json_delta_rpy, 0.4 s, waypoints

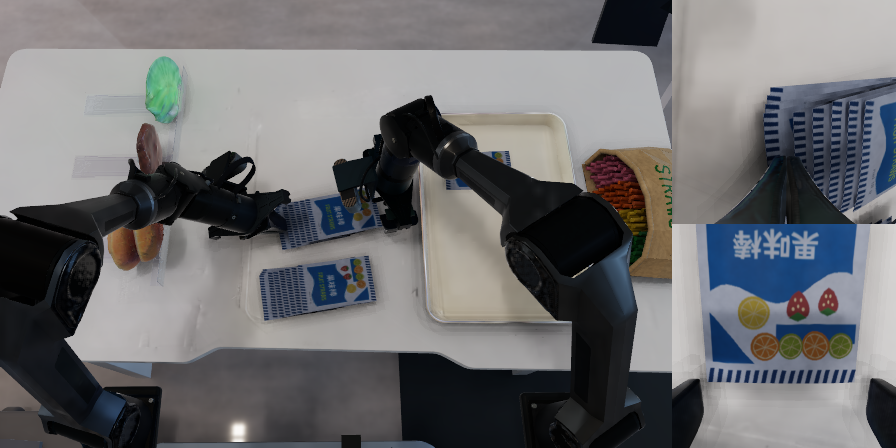R 339 -61 25, -4 9 -99, 97 23 -2, 85. L 301 106 19, 12 -56 -82, 18 -80 57, 0. Camera -25 -1 857, 36 2 -93, 1 -100 -1

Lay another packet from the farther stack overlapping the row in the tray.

{"right": {"position": {"x": -3.7, "y": 5.8, "z": -0.4}, "rotation": {"roll": 0.7, "pitch": 0.6, "yaw": -0.5}, "grip": 0.86}, "left": {"position": {"x": -2.8, "y": 0.0, "z": -2.8}, "rotation": {"roll": 1.1, "pitch": 0.6, "yaw": -0.6}}}
